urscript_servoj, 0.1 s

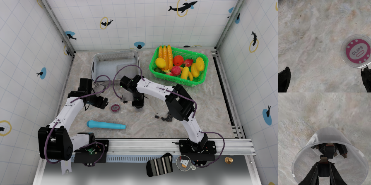R joints 55 123 101 -68 0 -34, 245 28 65, 0 -1 -100, 100 -5 0, 13. L joints -4 68 43 -43 9 19, 255 264 98, 37 -17 -91, -41 -91 0, 92. Camera -176 -29 971, 48 5 -87, 2 -100 -5
servoj([0.9627, 2.1501, 1.7587, -1.1878, -0.0040, -0.5884]) # right
rq_move(218) # right
servoj([-0.0739, 1.1848, 0.7455, -0.7492, 0.1490, 0.3306]) # left
rq_move(1) # left

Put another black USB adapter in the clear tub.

servoj([0.9534, 2.1650, 1.7381, -1.1572, -0.0058, -0.5763]) # right
rq_move(255) # right
rq_move(0) # left
